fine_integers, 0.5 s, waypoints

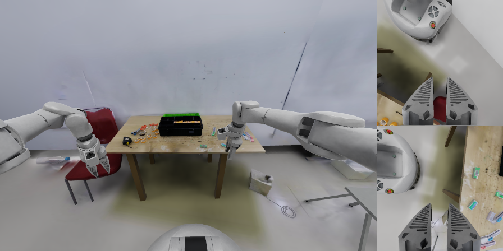R 530 -223 87, 17 1 -98, 98 6 17, 52. L 397 485 84, 6 4 -100, -55 83 0, 43. Base. Camera -119 26 672, 86 0 -50, -1 -100 -1
52958,-22337,8697,20666,21970,1909,5246,39704,48488,8393,-8849,29448,282,4270,0,0,0

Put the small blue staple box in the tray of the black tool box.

52939,-22360,8674,20655,21967,1898,5237,39679,48503,8379,-8840,29454,290,4277,2315,1150,-225
